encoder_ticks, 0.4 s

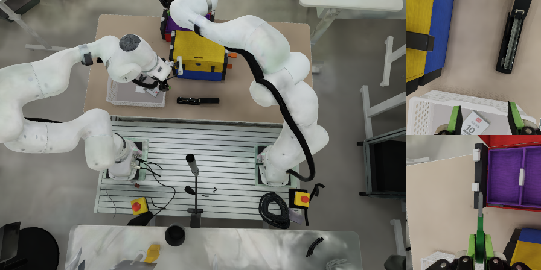R joints 33 31 12 -70 1 125 51, 596 151 257, 26 36 -90, -7 -92 -39, 8. L joints -77 -45 41 -156 28 128 22, 302 161 139, 6 -22 -97, -98 -21 -1, 53. Camera -173 -29 1164, 22 1 -98, 4 -100 0
2429,2402,2183,1257,2054,3475,2632,8,1177,1534,2514,275,2363,3503,2298,53

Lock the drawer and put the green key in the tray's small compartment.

2430,2473,2179,1295,2050,3510,2621,0,1089,1612,2558,275,2347,3581,2340,52
